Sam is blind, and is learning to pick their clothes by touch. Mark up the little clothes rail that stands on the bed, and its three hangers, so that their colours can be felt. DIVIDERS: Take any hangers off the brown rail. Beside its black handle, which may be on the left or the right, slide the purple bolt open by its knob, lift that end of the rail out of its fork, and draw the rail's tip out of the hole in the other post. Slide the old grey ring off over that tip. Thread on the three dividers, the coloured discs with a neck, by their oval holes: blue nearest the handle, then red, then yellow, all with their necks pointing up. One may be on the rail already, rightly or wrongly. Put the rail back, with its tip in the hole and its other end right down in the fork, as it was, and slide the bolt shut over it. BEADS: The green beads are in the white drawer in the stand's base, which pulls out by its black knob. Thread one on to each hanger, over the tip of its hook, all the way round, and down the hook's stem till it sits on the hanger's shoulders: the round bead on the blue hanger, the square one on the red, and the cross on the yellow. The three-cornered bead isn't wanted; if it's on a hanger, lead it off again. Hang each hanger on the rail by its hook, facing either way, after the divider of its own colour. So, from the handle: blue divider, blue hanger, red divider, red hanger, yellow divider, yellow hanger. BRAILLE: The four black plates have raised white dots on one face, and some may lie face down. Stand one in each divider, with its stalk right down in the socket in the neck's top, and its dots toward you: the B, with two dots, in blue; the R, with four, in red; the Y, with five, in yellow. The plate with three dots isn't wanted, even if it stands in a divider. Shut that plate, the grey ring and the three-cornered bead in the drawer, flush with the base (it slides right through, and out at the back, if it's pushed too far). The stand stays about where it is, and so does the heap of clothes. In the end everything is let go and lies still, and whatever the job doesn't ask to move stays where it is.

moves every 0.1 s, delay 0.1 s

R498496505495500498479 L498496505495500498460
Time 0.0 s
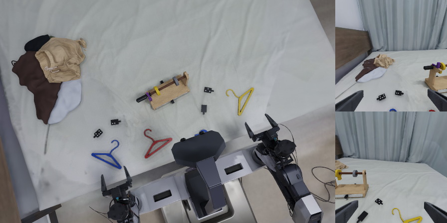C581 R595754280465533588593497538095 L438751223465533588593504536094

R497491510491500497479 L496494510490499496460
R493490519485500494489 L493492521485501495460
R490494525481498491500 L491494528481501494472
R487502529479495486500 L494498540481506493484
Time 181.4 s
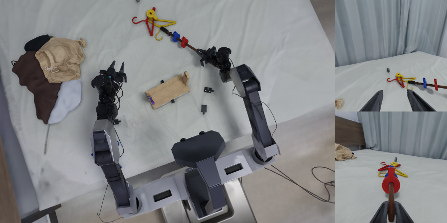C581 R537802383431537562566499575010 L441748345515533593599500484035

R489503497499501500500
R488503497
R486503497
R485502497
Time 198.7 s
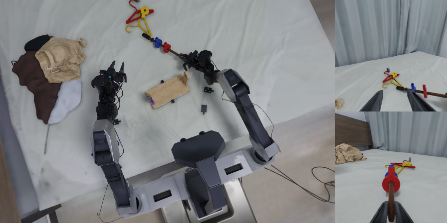C581 R512802376427538556562502579009 L441748345515533593599500484035

R502492502504498502491
R500493504503499502491
R500496505503500502491
R499498504503500502491
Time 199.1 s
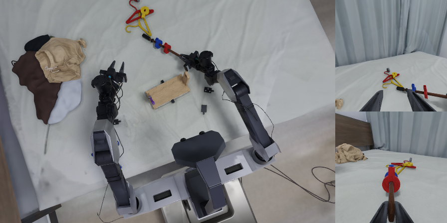C581 R513803375426538556560502580009 L441748345515533593599500484035

R500499504503500501491
R500498504503500501491
R500498503
R500500503
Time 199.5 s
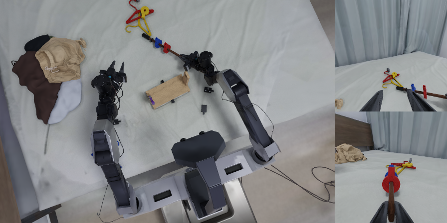C581 R513804376426536556560501580009 L441748345515533593599500484035

R500498503
R501497503
R501496502
R501496502
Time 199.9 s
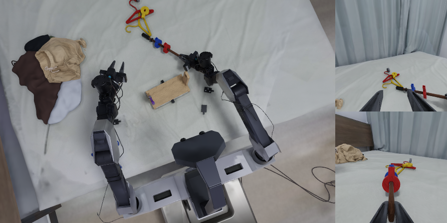C581 R513805376425535556560501580009 L441748345515533593599500484035

R501496502
R501496503
R501496502
R501497502
R500497501
R499498501
R499498501
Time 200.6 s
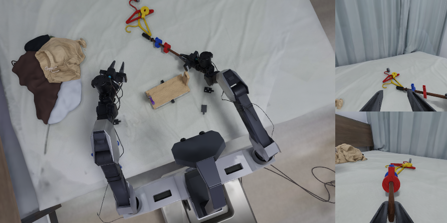C581 R513805376425535556560500580009 L441748345515533593599500484035

hold
hold
R500499500500500500506
hold
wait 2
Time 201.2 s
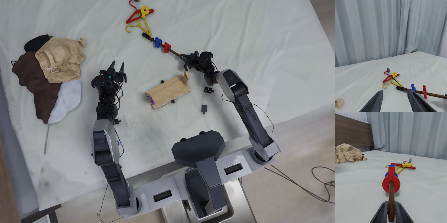C581 R513805376425535556560500580010 L441748345515533593599500484035

R501500501
R502500503499500499500
R504500505
R506501506
R507501506
R507502505
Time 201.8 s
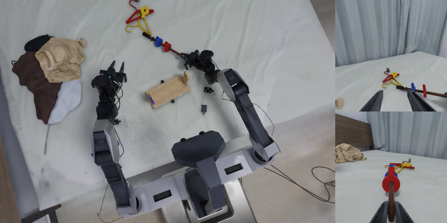C581 R514804378426536556560500580010 L441748345515533593599500484035

R507501505
R507499505
R508500505499502499500
R509501504
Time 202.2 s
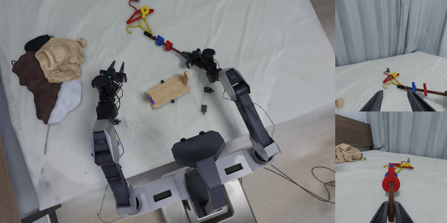C581 R516804379425536556560500580010 L441748345515533593599500484035

R509500504
R509501505500502500500
R508500504
R507500503500502500500
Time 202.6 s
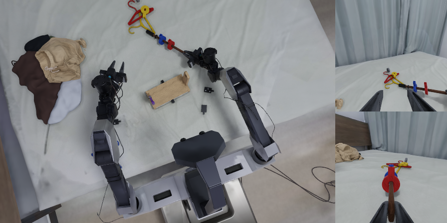C581 R519804381427536557561500579010 L441748345515533593599500484035

R504500502
R502500501
hold
hold
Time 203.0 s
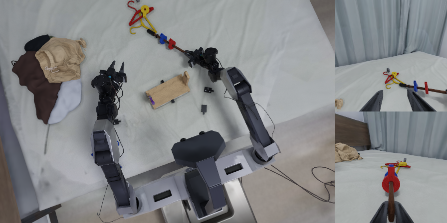C581 R520804381427536558562500578010 L441748345515533593599500484035

hold
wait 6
R498502498
R496503497
R493503496
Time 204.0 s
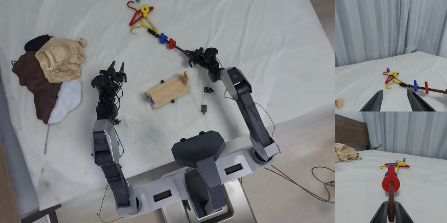C581 R520804382428536559563500578010 L441748345515533593599500484035

R490502496500500501500
R488502496
R487502495
R488502495500500501500
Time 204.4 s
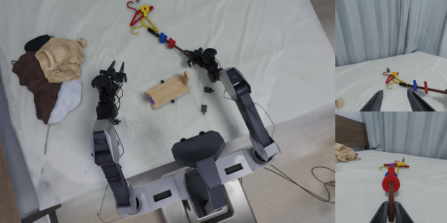C581 R519804382429536560564500576010 L441748345515533593599500484035

R488503495
R487502495
R487502495499500500500
R487502495
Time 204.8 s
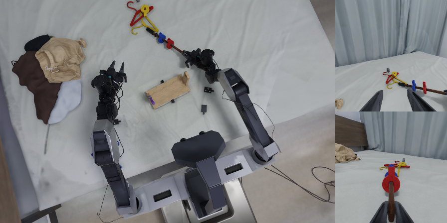C581 R516805381430536561566500575010 L441748345515533593599500484035

R487502495
R487502496500500500500
R487502497
R487502496
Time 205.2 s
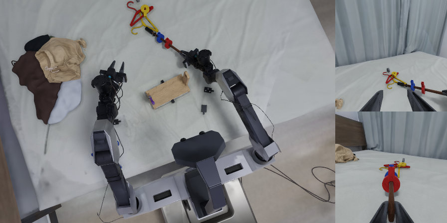C581 R513805381431536563567500574010 L441748345515533593599500484035

R488502497499500501500
R488502497
R487502497
R487502498500500500500
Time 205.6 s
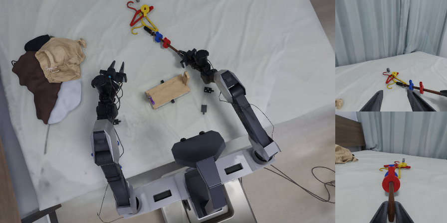C581 R510805382432536564568500573010 L441748345515533593599500484035

R487502498
R488501498
R489502499500500501500
R490502500
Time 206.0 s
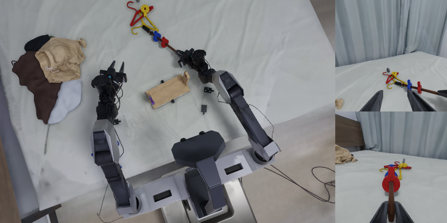C581 R508805382433536565570500572010 L441748345515533593599500484035

R490502501
R494503503499500500500
R497503504499501500500
R498503503
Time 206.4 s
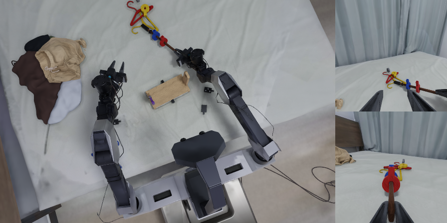C581 R506805384434536566570501571010 L441748345515533593599500484035

R498502503500501500500
R497502504500502500500
R497502504
R497503503500501500500
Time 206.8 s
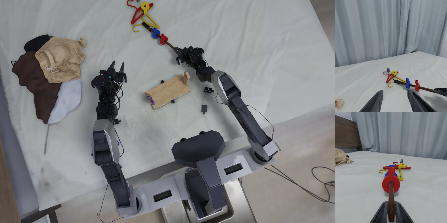C581 R506804387435535567572500569010 L441748345515533593599500484035

R497503500
R498502498
R498502498
R497502498
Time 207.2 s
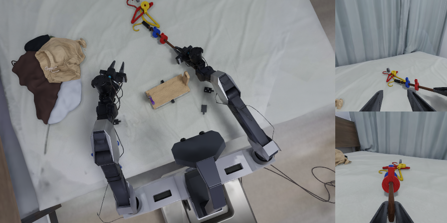C581 R506805387436535568573500568010 L441748345515533593599500484035

R497503497
R498502498
R499502499
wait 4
R499500499500500500490
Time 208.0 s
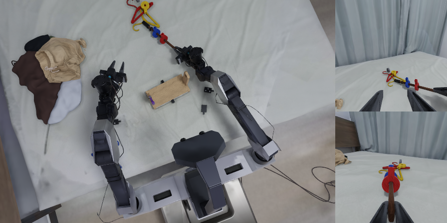C581 R506805388436535568573500568010 L441748345515533593599500484035

hold
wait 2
R500496500
R501492500500499499491
R500488498
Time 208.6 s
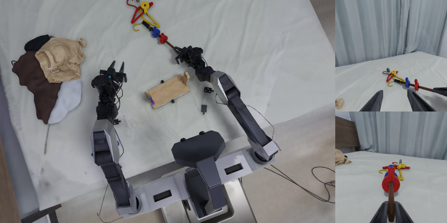C581 R506805387436535568573500568009 L441748345515533593599500484035

R499483498
R499480499
R499477500
R504478506502499500491
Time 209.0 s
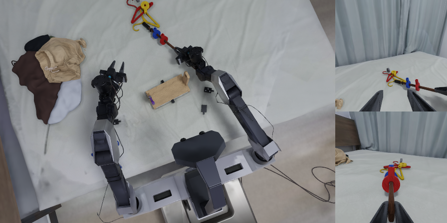C581 R506802386436538567573501569009 L441748345515533593599500484035

R508479511
R511484513502499500491
R514489515501499500491
R514490515
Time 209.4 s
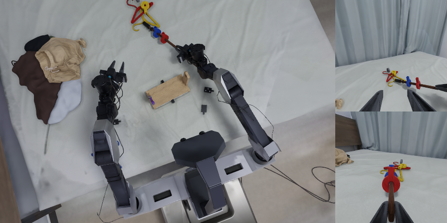C581 R508799387435540565571501570009 L441748345515533593599500484035

R514490514502499500491
R514492513
R514493514501499499491
R512494513
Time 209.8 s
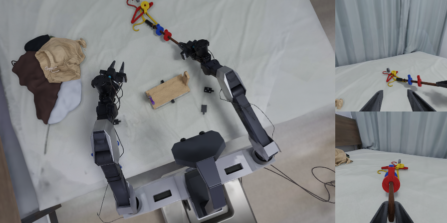C581 R512798391434541563570501572009 L441748345515533593599500484035

R511496512
R507500508
R504503505
R502501503
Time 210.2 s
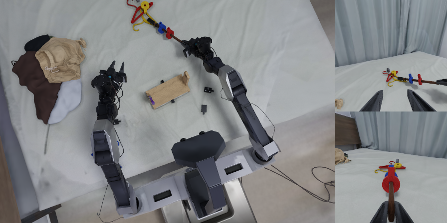C581 R515799394434541563570501572009 L441748345515533593599500484035

R501501503
R501503503
R501503502
R502504502
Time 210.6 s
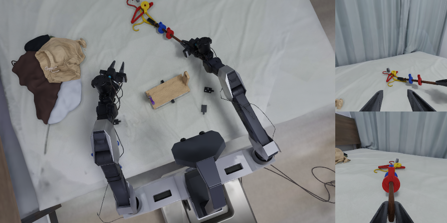C581 R515800394434540564570501572009 L441748345515533593599500484035

R502504501
R502503501
R502500501
R501499502
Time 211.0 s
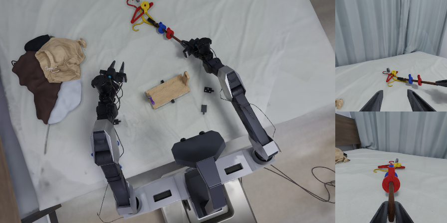C581 R515801395434540564570500571009 L441748345515533593599500484035

R501499502
R502499501
R502499501
hold
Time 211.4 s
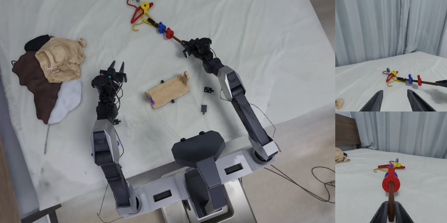C581 R515801395434540564570500572009 L441748345515533593599500484035

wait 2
R501500500
R502500500
R503500500500499500491
R504501500
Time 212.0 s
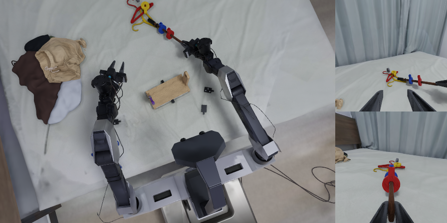C581 R516801395434540564569500572009 L441748345515533593599500484035

R504502499
R504502498
R505502497
R506502496
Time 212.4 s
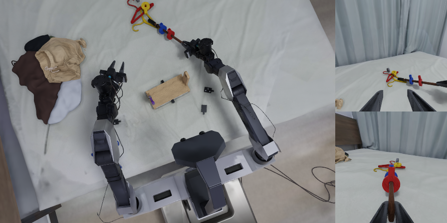C581 R517802394433539563569500573009 L441748345515533593599500484035

R507502496
R507502496
R507502496
R507502495
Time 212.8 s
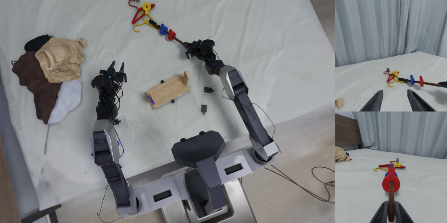C581 R518802393433539563569500573009 L441748345515533593599500484035

R506502496
R505502497
R504502498
R503502499
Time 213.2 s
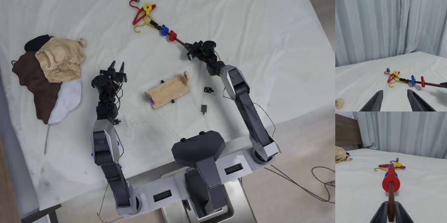C581 R520802391433539563569500573010 L441748345515533593599500484035

R502502500
R502503500
R502502500
R502502499
R501502499
R501502500
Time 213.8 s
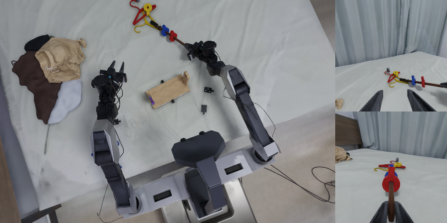C581 R520802391433539563569500573010 L441748345515533593599500484035

R500502500
hold
R501502500
R502503501499499499491
R503502503
R505503503
R504504503500499500491
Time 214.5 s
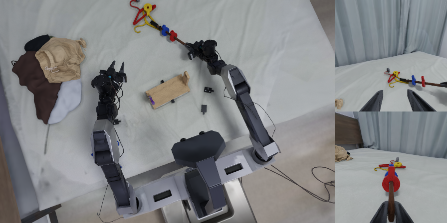C581 R521802392433540562568500574010 L441748345515533593599500484035

R505504504
R505504504500498500491
R505503504
R505503504
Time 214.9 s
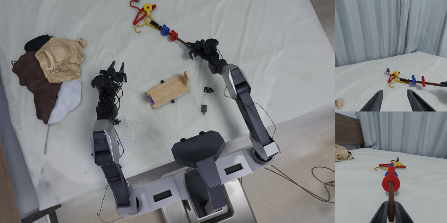C581 R522802393431540561566500575009 L441748345515533593599500484035

R504502504500499500491
R504502504
R505502504500499500491
R503495503
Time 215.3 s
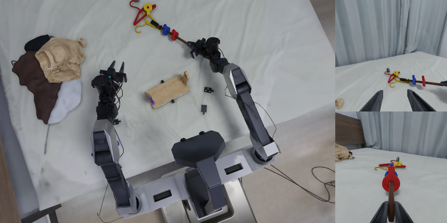C581 R524803394430540559565500576009 L441748345515533593599500484035

R502489502
R500484502
R499480503
R496480501
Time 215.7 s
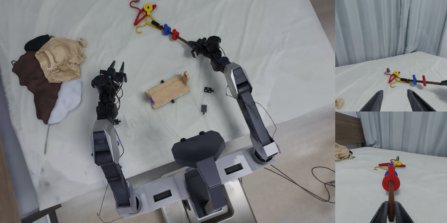C581 R525801394430542558565501576009 L441748345515533593599500484035

R493479499503500502491
R489483495504500503491
R487487492504501503491
R484490489503500503491
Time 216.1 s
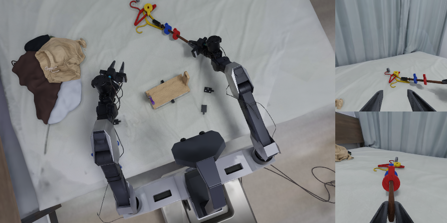C581 R525799393432542560566500575009 L441748345515533593599500484035

R483492487503500503491
R484491489503500503491
R484491489503500503491
R485492489503500503491
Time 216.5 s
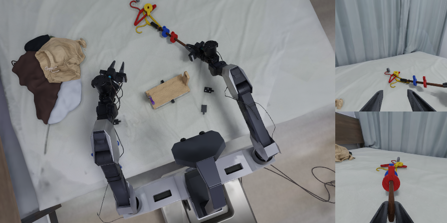C581 R521800388432541561567500574009 L441748345515533593599500484035

R485492488503501503491
R485493488503501503491
R485493489503500503491
R488493493502499502491
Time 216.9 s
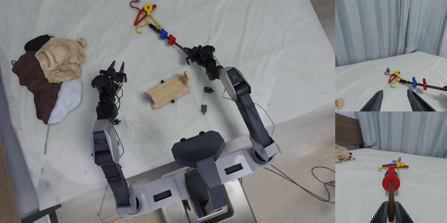C581 R518802384433540563569500573009 L441748345515533593599500484035

R491495498502499502491
R494497501503500502491
R495497501503500502491
R495499501502499502491
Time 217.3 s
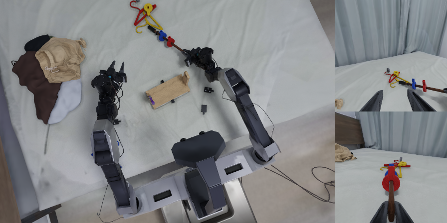C581 R517803382433539563569500573009 L441748345515533593599500484035

R495499502502499503491
R496500502502500502491
R497501501
R497501500
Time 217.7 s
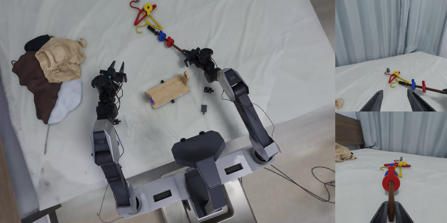C581 R516804383433538563569500573009 L441748345515533593599500484035

R497498501
R496498500
R496497500
R497497501
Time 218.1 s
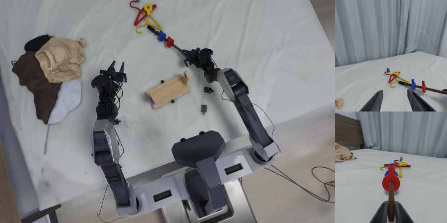C581 R516805383433538564569500573009 L441748345515533593599500484035

R497497501
R497497500
R497497500
R498497500
R498498500
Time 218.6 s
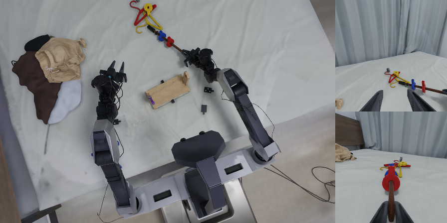C581 R516805383433537564569500573009 L441748345515533593599500484035

R499498500
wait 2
R497500499500499500507
R496502498499499499500
R496502497500499500500
R497503497502500502500
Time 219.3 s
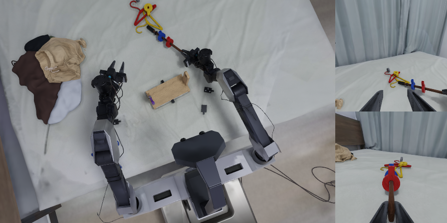C581 R515805383432537563568500573010 L441748345515533593599500484035

R499503497503500504500
R500504497503500504500
R500504498503500503500
R500503498502500503500
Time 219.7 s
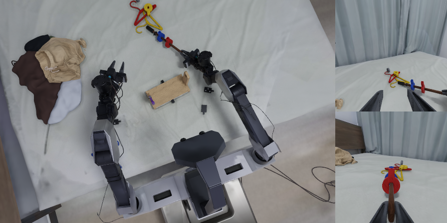C581 R514805382431531565569500573010 L441748345515533593599500484035

R500502498
hold
hold
hold
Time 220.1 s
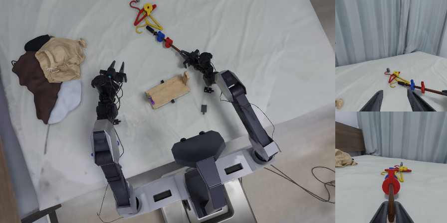C581 R514805382430528566569500573010 L441748345515533593599500484035

R500501501
R499500504
R498501505
R498501507500501499500
R498502507
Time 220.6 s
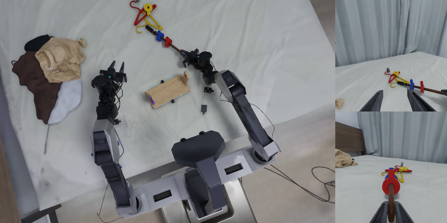C581 R513805383430528566568500573010 L441748345515533593599500484035

R498503506
R501502507500502500500
R503502507500503499500
R504502506
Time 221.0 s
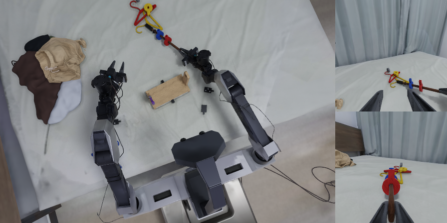C581 R513805385431528566569500572010 L441748345515533593599500484035

R505502506500503499500
R506503507500504500500
R505502508500504500500
R504502506500503499500
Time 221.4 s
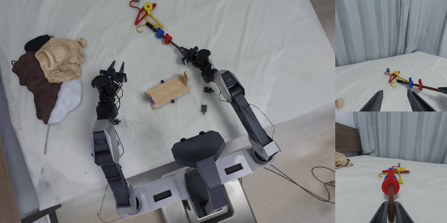C581 R513805387433528568571500570010 L441748345515533593599500484035

R504502504
R504502503
R503502502
R503502502
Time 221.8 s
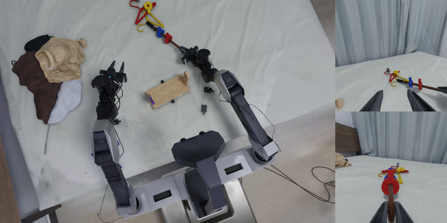C581 R513805388434528569572500569010 L441748345515533593599500484035

R503502502
R503502502
R503502502
R503502501
R502501501
R502501501
R502501501
R502501500
